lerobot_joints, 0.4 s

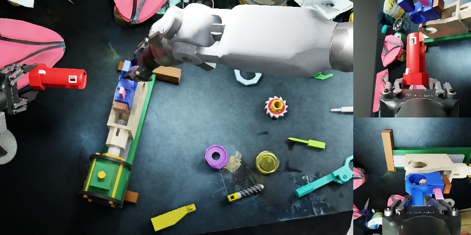R joints 41 67 -95 90 -80 33 8, 553 35 227, 22 45 -87, -89 45 0, 26. L joints -11 -18 67 -94 -8 -7 30, 590 240 215, 52 -52 -67, -70 19 -69, 56. Camera 91 33 1278, 30 -7 -95, -23 -97 0
{"right_j1.pos": 40.8, "right_j2.pos": 67.2, "right_j3.pos": -94.6, "right_j4.pos": 89.7, "right_j5.pos": -79.8, "right_j6.pos": 33.0, "right_j7.pos": 7.7, "right_grip.pos": 25, "left_j1.pos": -11.3, "left_j2.pos": -18.4, "left_j3.pos": 67.1, "left_j4.pos": -94.0, "left_j5.pos": -8.4, "left_j6.pos": -7.4, "left_j7.pos": 29.8, "left_grip.pos": 55}

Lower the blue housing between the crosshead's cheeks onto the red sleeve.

{"right_j1.pos": 39.5, "right_j2.pos": 67.6, "right_j3.pos": -95.3, "right_j4.pos": 89.3, "right_j5.pos": -80.2, "right_j6.pos": 31.7, "right_j7.pos": 7.1, "right_grip.pos": 0, "left_j1.pos": -11.3, "left_j2.pos": -18.4, "left_j3.pos": 67.1, "left_j4.pos": -94.0, "left_j5.pos": -8.4, "left_j6.pos": -7.4, "left_j7.pos": 29.8, "left_grip.pos": 15}
